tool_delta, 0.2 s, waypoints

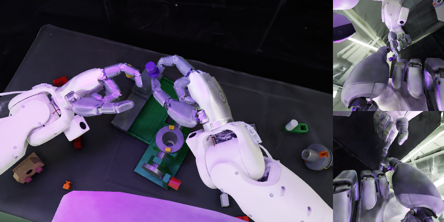R -23 477 280, -89 15 44, -42 15 -90, 8, tips -39 -85 194, -37 -99 194, -21 -75 99, -2 -79 92, 15 -87 82. L -64 499 250, 93 -5 -36, 36 2 93, 35, tips -48 75 198, -46 119 199, -20 75 102, 0 77 96, 19 83 84. Camera 796, 0 92 40, 100 0 0

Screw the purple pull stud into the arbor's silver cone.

R493495497500512497492i500500500 L509494491495512501502t500501500i500500500r500500500
